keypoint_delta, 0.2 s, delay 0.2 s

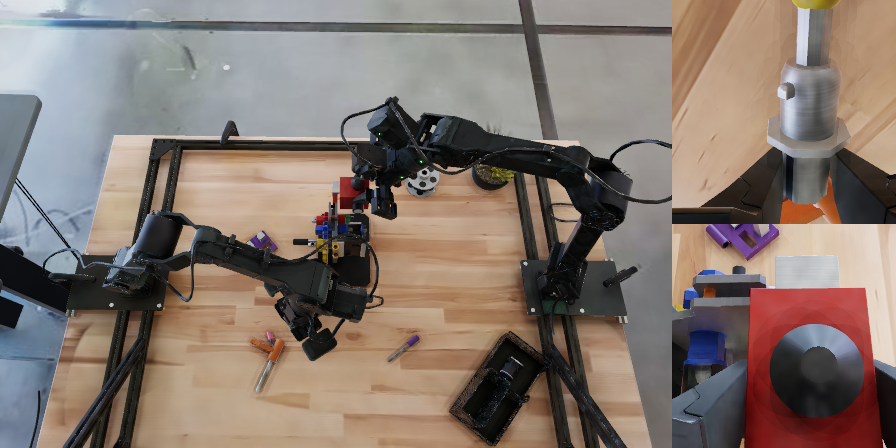R 44 835 450, -60 80 1, 2 0 100, 46. L -90 986 207, -20 97 -12, 55 1 -83, 18. Camera 1030, 0 91 41, 100 0 0

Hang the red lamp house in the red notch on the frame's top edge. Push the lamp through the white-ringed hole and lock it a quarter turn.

R500500500501500545499500455 L500514509488499510508500481
